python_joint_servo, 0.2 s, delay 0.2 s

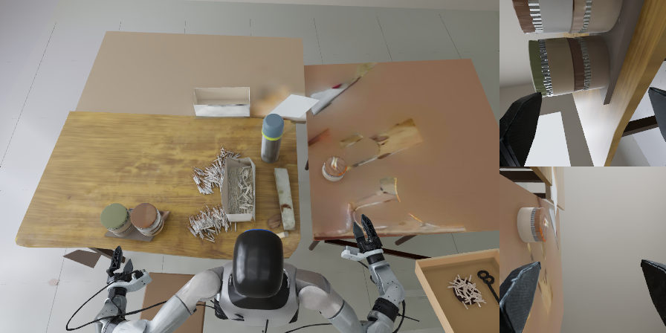R joints 43 -53 -42 -2 -29 -52 -15, 209 -314 149, 95 30 1, -1 0 100, 79. L joints 87 57 44 14 24 -50 41, 76 426 98, 95 16 -28, -27 -5 -96, 81. Camera -107 21 1093, 46 2 -89, 5 -100 0
right.servo_j([0.759, -0.918, -0.736, -0.036, -0.500, -0.899, -0.262])
right.gripper.move(0.079)
left.servo_j([1.510, 0.989, 0.774, 0.249, 0.422, -0.865, 0.711])
left.gripper.move(0.081)

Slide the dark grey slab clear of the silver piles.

finish()
